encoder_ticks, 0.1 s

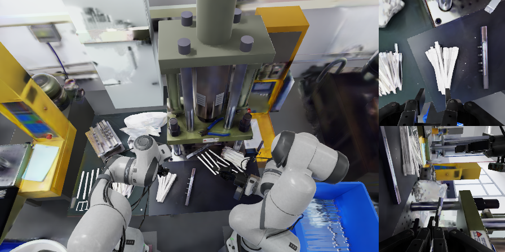R joints -36 25 5 -160 87 93 86, 341 -166 188, 47 88 -2, 4 0 100, 3. L joints -5 -35 -25 -163 -17 132 6, 307 129 265, 4 0 -100, -35 -94 -1, 36. Camera -101 -28 1327, 53 -1 -85, -6 -100 -2
1637,2333,2099,225,3035,3109,3030,3,1997,1654,1766,193,1853,3547,2111,36

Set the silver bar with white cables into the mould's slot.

1662,2273,2151,182,3232,3158,3052,0,1990,1636,1778,182,1842,3533,2122,37
